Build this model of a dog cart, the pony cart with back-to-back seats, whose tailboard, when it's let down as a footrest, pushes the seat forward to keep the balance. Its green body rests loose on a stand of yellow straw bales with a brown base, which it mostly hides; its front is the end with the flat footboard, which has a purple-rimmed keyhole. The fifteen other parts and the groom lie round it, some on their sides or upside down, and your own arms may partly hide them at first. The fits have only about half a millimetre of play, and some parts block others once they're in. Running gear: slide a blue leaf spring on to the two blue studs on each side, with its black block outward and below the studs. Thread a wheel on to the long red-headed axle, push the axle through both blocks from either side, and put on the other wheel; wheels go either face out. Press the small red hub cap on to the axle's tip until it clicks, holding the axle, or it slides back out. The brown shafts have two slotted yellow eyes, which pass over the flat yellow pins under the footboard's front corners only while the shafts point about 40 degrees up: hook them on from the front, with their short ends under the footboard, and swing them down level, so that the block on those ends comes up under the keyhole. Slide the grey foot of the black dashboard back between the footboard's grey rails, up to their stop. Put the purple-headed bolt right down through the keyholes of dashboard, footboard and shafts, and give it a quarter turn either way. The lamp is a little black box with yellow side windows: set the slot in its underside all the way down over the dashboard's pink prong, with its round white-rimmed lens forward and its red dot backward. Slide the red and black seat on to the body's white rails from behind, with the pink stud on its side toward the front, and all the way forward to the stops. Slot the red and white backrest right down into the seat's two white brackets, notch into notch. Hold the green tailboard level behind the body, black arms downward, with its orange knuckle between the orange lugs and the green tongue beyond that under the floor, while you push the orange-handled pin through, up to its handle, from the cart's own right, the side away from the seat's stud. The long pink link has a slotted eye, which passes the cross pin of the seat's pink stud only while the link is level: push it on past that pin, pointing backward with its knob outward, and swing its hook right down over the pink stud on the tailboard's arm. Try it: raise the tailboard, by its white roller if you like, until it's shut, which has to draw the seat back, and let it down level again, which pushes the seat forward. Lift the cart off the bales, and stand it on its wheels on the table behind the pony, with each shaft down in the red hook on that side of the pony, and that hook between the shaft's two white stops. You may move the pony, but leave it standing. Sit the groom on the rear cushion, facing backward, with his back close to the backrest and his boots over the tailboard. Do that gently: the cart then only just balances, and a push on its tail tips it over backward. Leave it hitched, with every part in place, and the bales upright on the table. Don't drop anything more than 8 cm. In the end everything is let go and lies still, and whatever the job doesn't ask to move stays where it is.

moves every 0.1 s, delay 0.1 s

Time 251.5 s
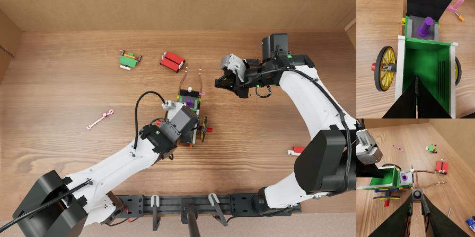C571 R530648331424563518524502597017 L501672303521587545598482489000

R471515495502491513490 L492512494496499504500
R476518491497492511490 L492512495496500504500
R483521491494494509490 L492512495496500504500
R489525492493496506490 L492512494496500504500
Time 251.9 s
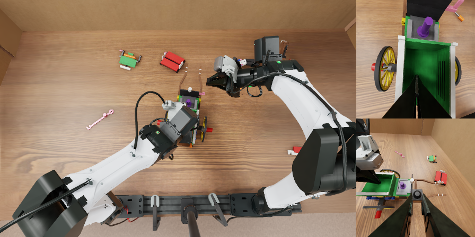C571 R523648333417553518517493598017 L501672303521587545598482489000

R492528491492497505490 L492512495496499504500
R493527491493497504490 L492513494496499504500
R493526491493497504490 L492512494496499504500
R493525492493497504490 L492512494496500504500
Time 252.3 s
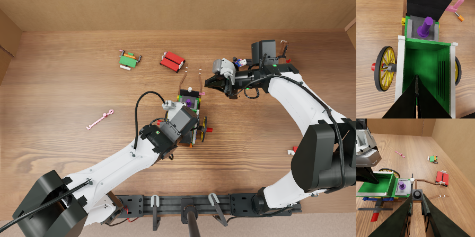C571 R522651333416552518516493598017 L501672303521587545598482489000

R493525492493497504490 L492512495496500504500
R493523491493497504490 L492512495496500504500
R493520490493497504490 L492512494496499504500
R493518490493497504490 L492512494496499504500
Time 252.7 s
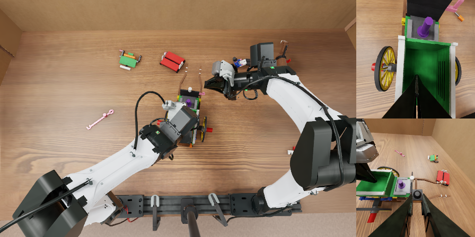C571 R522653333416551518516493598017 L501672303521587545598482489000

R493517491493497504490 L492512495496499504500
R493516491493497503490 L492512494496500504500
R493516491493497503490 L492512495496500504500
R495514492494498503490 L492512494496500504500
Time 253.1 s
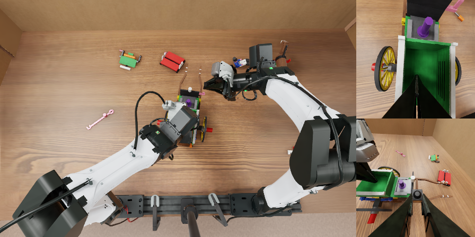C571 R521655332415551516515495599017 L501672303521587545598482489000

R497508495496499502490 L492512494496499504500
R498502498 L492512494496499504500
L492512495496499504500
L492512495496500504500
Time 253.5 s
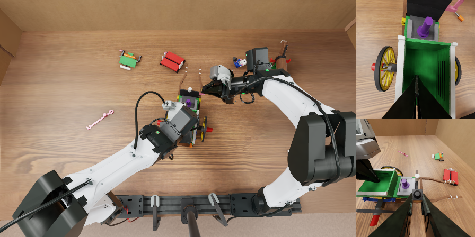C571 R520658330414550512514500599017 L501672303521587545598482489000

L492512494496500504500
L492512494496500504500
R501500501 L492513494496499504500
R502501502 L492512494496499504500
R502502502 L492512494496499504500
R502503502 L492512495496500504500
R502502501 L492512495496500504500
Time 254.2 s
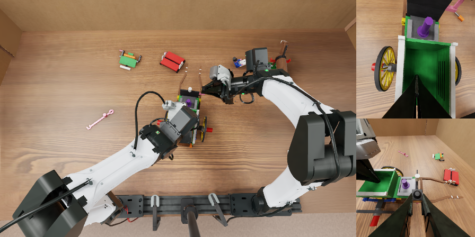C571 R520658330414550512514500599017 L501672303521587545598482489000

R502502501 L492512494496500504500
R502502501 L492512494496499504500
R502502501 L492512495496499504500
R502502500 L492512495496499504500
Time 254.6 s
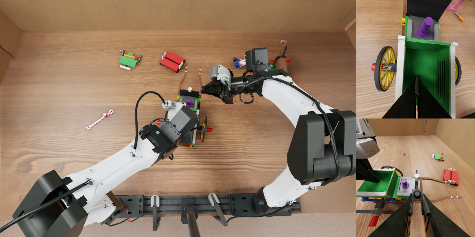C571 R520658331414549512514500599017 L501672303521587545598482489000

R502502500 L492512495496500504500
R502502500 L492512495496500504500
R502501501 L492512495496500504500
L492512494496499504500
L492512494496499504500
L492512495496499504500
L492512495496500504500
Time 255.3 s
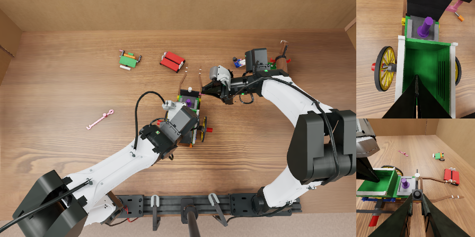C571 R520659330414550512514500599017 L501672303521587545598482489000

R500501501 L492512494496500504500
R501502501 L492512494496500504500
R501502501 L492512495496499504500
R501502501 L492512495496499504500
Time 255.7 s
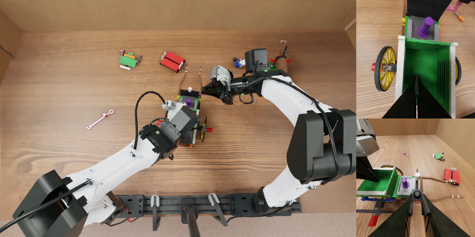C571 R520659330414550512513500599017 L501672303521587545598482489000

R501502501 L492512495496499504500
R501503501 L492512494496500504500
R501504500 L492512495496500504500
R501505500 L492512495496500504500
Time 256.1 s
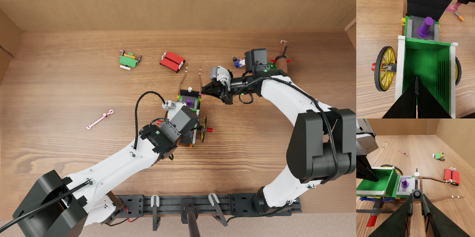C571 R520660331414550512513499599017 L501672303521587545598482489000

R501506499 L492512495496499504500
R501508499 L492512494496499504500
R501510499 L492512495496499504500
R501512499 L492512495496500504500
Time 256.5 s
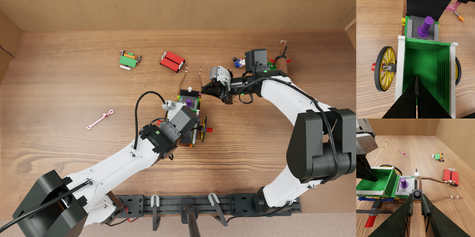C571 R520660331413549512513498599017 L501672303521587545598482489000

R502514498 L492512494496500504500
R503515498497501497490 L492512494496500504500
R504516498497501496490 L492512494496500504500
R504518498496502496490 L492512494496500504500
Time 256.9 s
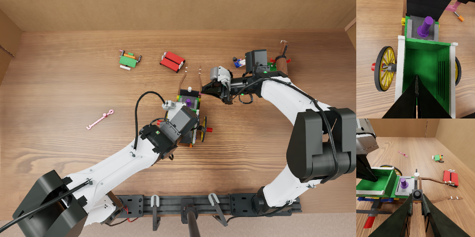C571 R520660331413547512513498599017 L501672303521587545598481489000

R504518498496502496490 L492512494496500504500
R504516498496502496490 L492513494496500504500
R503509500498501496490 L492513494496500504500
R503505501499501497490 L492512494496500504500
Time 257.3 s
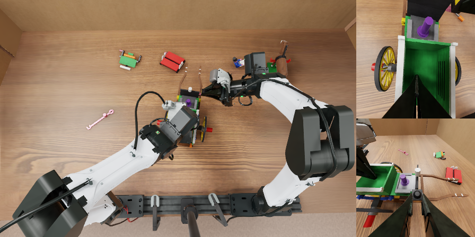C571 R520663330413548511513500599017 L501672303521587545598481489000

R503505501499501497490 L492512494496500504500
R502505501499501497490 L492513494496500504500
R502504502499501497490 L492513494496500504500
R502504502500501497490 L492512494496500504500
R502504502 L492512494496500504500
R502503502 L492512494496500504500
R502503502 L492513494496500504500
R502503502 L492512494496500504500
R501503502 L492512494496500504500
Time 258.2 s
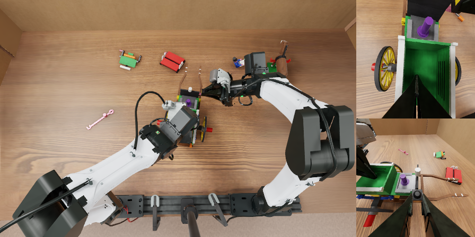C571 R521663330413549511513500599017 L501672303521587545598481489000

R501503502 L492512494496500504500
R501501501 L492512494496500504500
R500500500500500500490 L492513494496500504500
R500500500500500500530 L492512494496500504500
R500500500500500500530 L492512494496500504500
R499498500500500501522 L492512494496500504500
R496489500502498505500 L492512495496500504500
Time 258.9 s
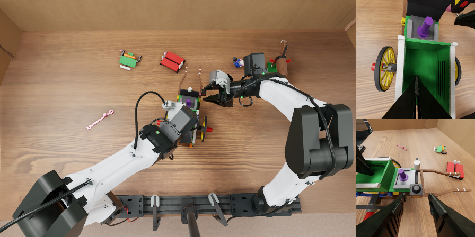C571 R522666331416553511515502599046 L501672303521587545598481489000

R495487499502498506500 L492512494496500504500
R495487499502498505500 L492512495496500504500
R496488499502498505500 L492512495496500504500
R497490500502499504500 L492512495496500504500
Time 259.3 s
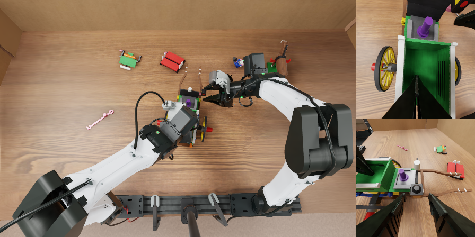C571 R521666330415552511514502599046 L501672303521587545598481489000

R499490500502499503500 L492512495496500504500
R502491500 L492512495496500504500
R505490499 L492512494496500504500
R508488500 L492512495496500504500
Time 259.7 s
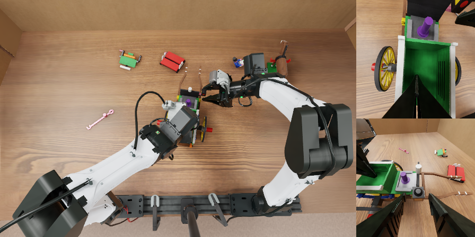C571 R521665330414550510513502599046 L501672303521587545598481489000

R513483502503500500500 L492512495496500504500
R517478505505501499500 L492512495496500504500
R512479507507500500500 L492512494496500504500
R507482507507500500500 L492512494496500504500
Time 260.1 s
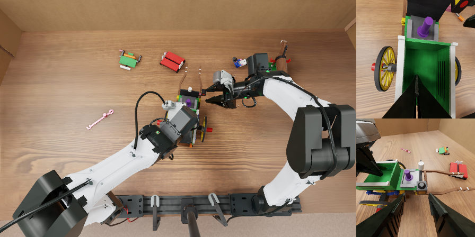C571 R524663328414550508513507599046 L501672303521587545598481489000

R503487505506500500500 L492512495496500504500
R503489504504500499500 L492512495496500504500
R503489504504501499500 L492512495496500504500
R503489504504501499500 L492512494496500504500
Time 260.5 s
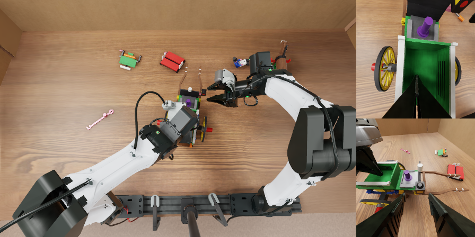C571 R524662328413549508512504599046 L501672303521587545598481489000

R503491504504501499500 L492512495496500504500
R503495504 L492512495496500504500
R502499503 L492512495496500504500
R501501501 L492512494496500504500
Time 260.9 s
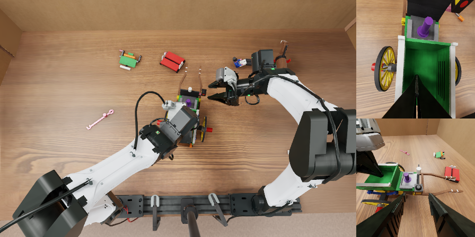C571 R525659329413549510512501599046 L501672303521587545598481489000

L492512494496500504500
L492512495496500504500
L492512495496500504500
L496504497498500502500
L500496500500500500500
L500495499
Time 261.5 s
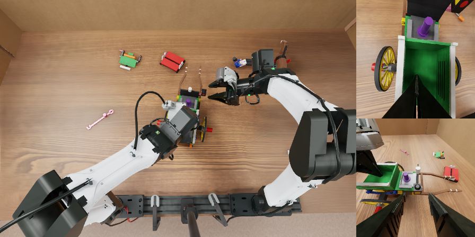C571 R525659330414550511513501599046 L501672303521587545598481489000

L500493498
L500489497
L500486496
L500479497
